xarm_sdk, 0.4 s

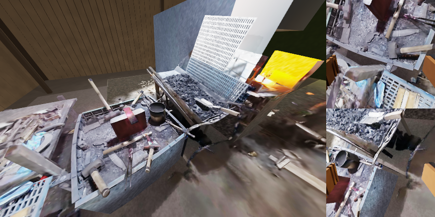R 430 -494 689, 78 2 -62, -40 -75 -53, 68. L 383 488 674, 56 -2 -83, -56 -75 -36, 68. Base. Head 0 38. Camera 262 2 845, 79 0 -62, 0 -100 0
right.set_servo_cartesian([430.3, -494.1, 689.0, -139.5, -35.3, -54.4])
right.set_gripper_position(850)
left.set_servo_cartesian([383.4, 487.7, 673.8, -156.7, -25.6, -47.3])
left.set_gripper_position(850)
base.move(0.0, 0.0, 0.0)
head.move(0.0, 38.4)

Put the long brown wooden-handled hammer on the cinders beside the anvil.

right.set_servo_cartesian([430.3, -494.0, 688.9, -139.6, -35.2, -54.4])
base.move(19.8, -4.1, -1.8)
